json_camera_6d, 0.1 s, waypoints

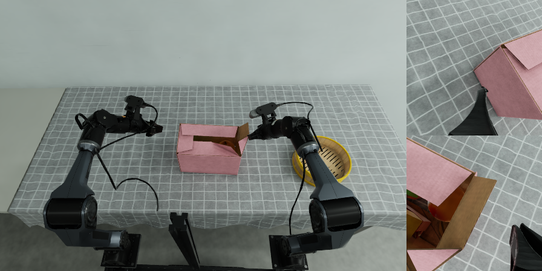R 210 -14 902, -20 4 98, 92 -32 20, 0. L -183 -33 874, 54 6 84, 81 26 -53, 59. Camera 939, -2 -57 -82
{"right": {"position": [0.210, -0.014, 0.902], "rotation": [-0.322, -0.946, -0.026, 0.925, -0.321, 0.204], "gripper": 0.000}, "left": {"position": [-0.183, -0.033, 0.874], "rotation": [0.248, -0.964, -0.093, 0.807, 0.259, -0.530], "gripper": 0.059}}

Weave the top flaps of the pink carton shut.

{"right": {"position": [0.209, -0.016, 0.902], "rotation": [-0.313, -0.949, -0.032, 0.929, -0.313, 0.198], "gripper": 0.000}, "left": {"position": [-0.223, 0.010, 0.867], "rotation": [0.192, -0.981, -0.006, 0.908, 0.180, -0.379], "gripper": 0.060}}
